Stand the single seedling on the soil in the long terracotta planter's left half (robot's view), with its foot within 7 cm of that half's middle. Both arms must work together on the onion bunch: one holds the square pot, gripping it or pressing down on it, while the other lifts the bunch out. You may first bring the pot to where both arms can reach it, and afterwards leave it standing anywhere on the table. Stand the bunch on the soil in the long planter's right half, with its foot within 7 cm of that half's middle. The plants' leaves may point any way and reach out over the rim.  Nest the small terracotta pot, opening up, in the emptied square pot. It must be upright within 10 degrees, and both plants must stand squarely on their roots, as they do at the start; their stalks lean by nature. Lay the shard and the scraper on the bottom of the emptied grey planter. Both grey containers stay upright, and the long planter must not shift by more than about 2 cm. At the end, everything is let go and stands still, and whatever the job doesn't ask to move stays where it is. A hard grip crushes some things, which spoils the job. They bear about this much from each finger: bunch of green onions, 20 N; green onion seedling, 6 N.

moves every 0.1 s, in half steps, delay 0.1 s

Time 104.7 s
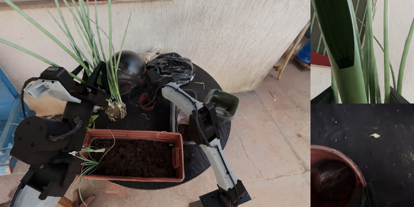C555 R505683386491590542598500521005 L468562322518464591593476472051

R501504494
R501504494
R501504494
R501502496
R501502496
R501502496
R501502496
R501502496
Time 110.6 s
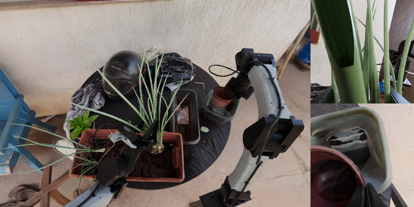C555 R598647359517598513574497433005 L501613314549460578576476440051

R516474504511502496496 L518550494492506506500
R511472507511500496496 L518544494492506506500
R506472508513500497496 L516538492493506504500
R506472508513500497496 L516536492493506504500
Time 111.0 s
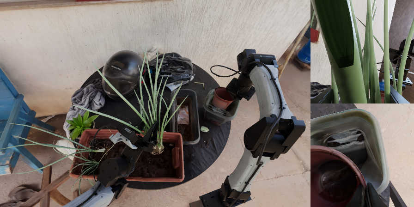C555 R599647358517598513573496432005 L502615314549460578576476440051

R506472508513500497496 L516536492493506504500
R506470508513500497496 L516538494493506504500
R505474505511500498496 L514530495495506505500
R503480505507500498496 L509518496
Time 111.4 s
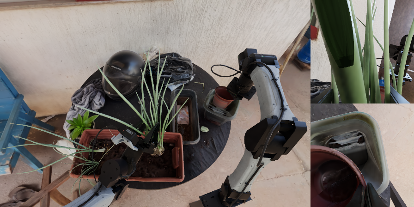C555 R599646358517597515573498432005 L502617314550462578576476440051

R502488507 L505504495
R502492507 L505502497
R501494504
R501498504
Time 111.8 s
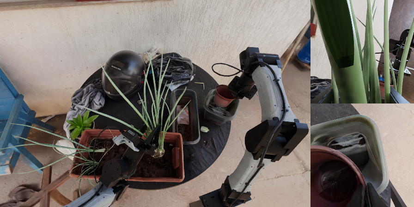C555 R600644359518597518573499432005 L503620313552463577575476438051

R501498502
hold
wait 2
R497526503500504500496 L500508500
R494552507500506500496 L498518500
